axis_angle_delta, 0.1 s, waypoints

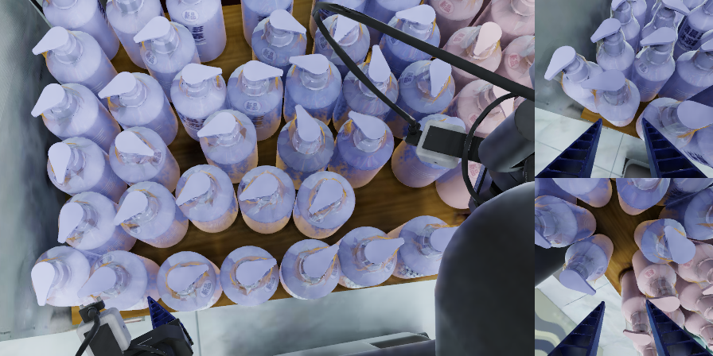R 215 -184 246, 0 1 -100, 85 -53 0, 53. L 145 274 198, 70 21 -69, 28 -96 0, 52. Camera 129 103 978, 20 -3 -98, -17 -99 0

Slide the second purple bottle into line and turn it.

right position: 0.0 0.0 0.0; rotation: -0.17 0.14 0.98 0.4; gripper: 5.3
left position: 0.5 0.5 -0.1; rotation: -0.06 -0.29 0.95 1.8; gripper: 5.2
